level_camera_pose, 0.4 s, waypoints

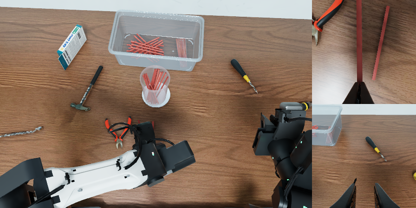R 276 626 235, 0 47 88, 100 1 0, 20. L -26 780 190, -10 89 44, 97 -1 24, 3. Camera 858, 0 91 40, 100 0 0
R569657309500547588600501500020 L493695297490589544597499524003

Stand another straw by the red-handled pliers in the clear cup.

R569657309500548588600501500021 L496669308516597517580477556000
